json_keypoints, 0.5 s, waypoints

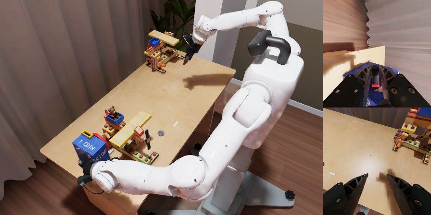R 480 -261 212, 35 13 -93, 33 -94 0, 49. L 522 542 115, 83 -4 -56, 55 -2 83, 17. Camera -79 816 1036, 39 -58 -71, -83 -56 0
{"right": {"points": [437.7, -275.8, 323.1, 468.6, -228.1, 211.9, 491.6, -293.1, 211.8]}, "left": {"points": [422.6, 547.1, 181.9, 532.6, 541.4, 130.7, 512.0, 542.1, 99.8]}}

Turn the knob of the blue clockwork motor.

{"right": {"points": [437.8, -275.8, 323.3, 468.4, -227.6, 212.2, 491.7, -293.4, 211.9]}, "left": {"points": [421.7, 545.8, 179.4, 526.9, 540.2, 121.0, 515.5, 540.6, 104.0]}}
